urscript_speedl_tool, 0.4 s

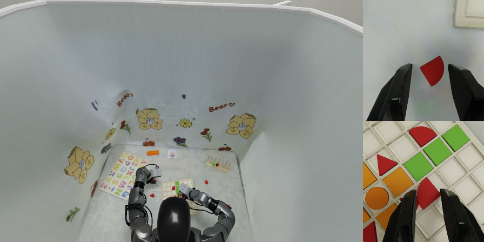R 36 1071 318, -47 81 35, 53 -6 85, 24. L -167 1084 405, 33 94 5, 16 0 -99, 37. Camera 1096, 2 75 66, 100 -2 0

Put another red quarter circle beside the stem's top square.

speedl(in_tool([-0.009, 0.001, 0.010, -0.01, 0.01, 0.00]), a=5) # right
rq_move(198) # right
speedl(in_tool([0.000, 0.000, 0.001, 0.00, 0.00, 0.00]), a=5) # left
rq_move(137) # left
